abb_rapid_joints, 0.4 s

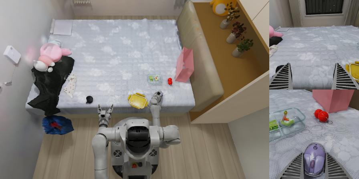R joints -60 7 -3 -112 22 -45 -48, 542 -289 23, 63 -39 -67, -52 -85 0, 57. L joints 129 -4 -9 -163 -4 17 -5, 328 282 235, 92 5 -40, 3 -100 -4, 119. Camera -153 39 1501, 46 -2 -89, -2 -100 2
T_ROB_R: MoveAbsJ [-60.1,7.4,-3.2,-111.5,22.3,-44.7,-47.6], vmax, fine, tool0;
T_ROB_R: g_MoveTo 57.1;
T_ROB_L: MoveAbsJ [128.5,-3.6,-9.5,-162.6,-4.1,17.3,-4.6], vmax, fine, tool0;
T_ROB_L: g_MoveTo 119.0;

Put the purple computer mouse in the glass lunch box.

T_ROB_R: MoveAbsJ [-59.8,7.8,-3.1,-113.2,22.7,-46.7,-48.7], vmax, fine, tool0;
T_ROB_R: g_MoveTo 52.6;
